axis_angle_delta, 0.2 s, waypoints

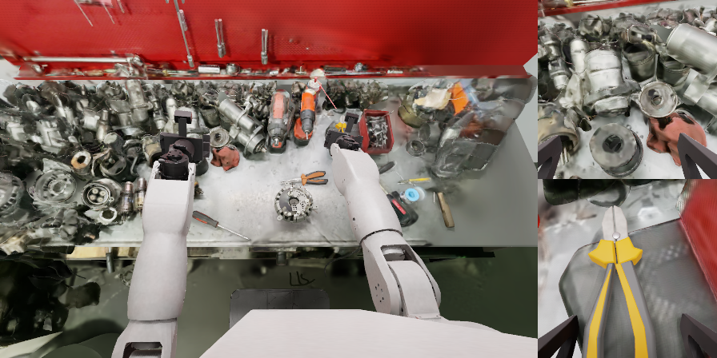R 703 -225 68, 65 -21 -73, -30 -96 0, 79. L 602 300 238, 79 9 -60, 0 -99 -15, 89. Base. Head 0 66. Camera 160 60 934, 40 0 -92, 0 -100 0

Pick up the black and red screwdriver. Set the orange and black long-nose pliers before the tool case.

right position: 0.0 0.0 0.1; gripper: 7.9
left position: 0.0 0.0 0.0
base: 0.0 0.0 0.0
